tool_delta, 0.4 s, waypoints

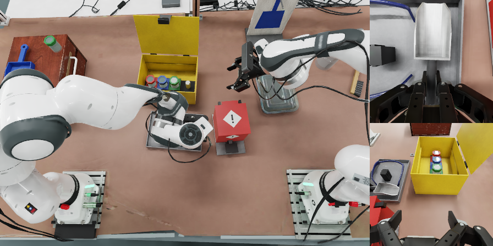R 149 866 496, -70 71 7, 9 -1 100, 88. L -13 1000 262, 0 97 23, 100 2 -9, 16. Camera 1038, -4 95 32, 100 5 0

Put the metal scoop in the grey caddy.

R500500500500500500499 L497511508498497499484
